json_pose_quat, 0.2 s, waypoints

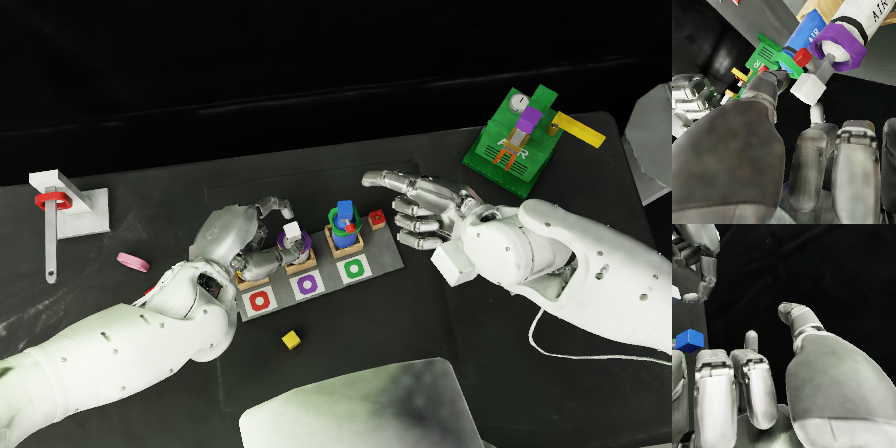R 480 -79 267, 34 94 5, -29 6 95, 37, tips -54 -71 200, -51 -117 200, -27 -76 100, -7 -79 93, 14 -82 84. L 473 38 146, 14 -70 -70, 98 18 2, 39, tips -49 71 197, -47 119 197, -26 77 98, -6 78 94, 16 80 88. Camera 170 25 1028, 32 -6 -94, -18 -98 0
{"right": {"position": [0.480, -0.079, 0.267], "rotation": [0.231, 0.019, 0.690, 0.686], "gripper": 0.037, "thumb": [-0.054, -0.071, 0.200], "index": [-0.051, -0.117, 0.200], "middle": [-0.027, -0.076, 0.100], "ring": [-0.007, -0.079, 0.093], "little": [0.014, -0.082, 0.084]}, "left": {"position": [0.473, 0.038, 0.146], "rotation": [0.303, 0.594, 0.705, -0.241], "gripper": 0.039, "thumb": [-0.049, 0.071, 0.197], "index": [-0.047, 0.119, 0.197], "middle": [-0.026, 0.077, 0.098], "ring": [-0.006, 0.078, 0.094], "little": [0.016, 0.080, 0.088]}}

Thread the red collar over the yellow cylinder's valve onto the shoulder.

{"right": {"gripper": 0.040, "little": [0.014, -0.082, 0.085]}, "left": {"position": [0.472, 0.044, 0.158], "rotation": [0.303, 0.594, 0.706, -0.241], "gripper": 0.041, "middle": [-0.026, 0.077, 0.099]}}
